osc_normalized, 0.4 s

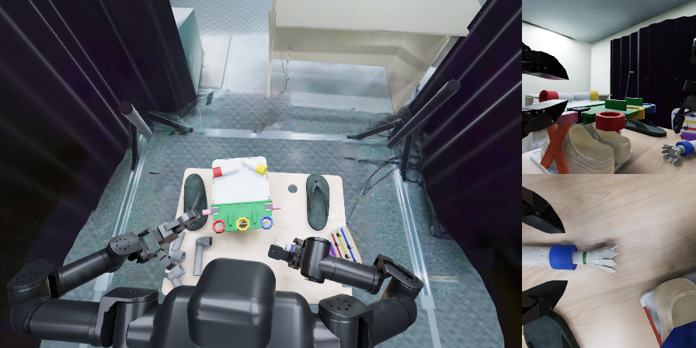R 272 -190 58, 32 5 -94, 92 -24 30, 68. L 360 211 218, 61 -79 2, 1 -1 -100, 30. Camera 58 -46 1233, 44 1 -90, 5 -100 1

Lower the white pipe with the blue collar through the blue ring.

[0.036, -0.014, -0.179, -0.028, 0.041, -0.040, -0.45, 0.000, 0.000, 0.000, 0.000, 0.000, 0.000, 0.33]
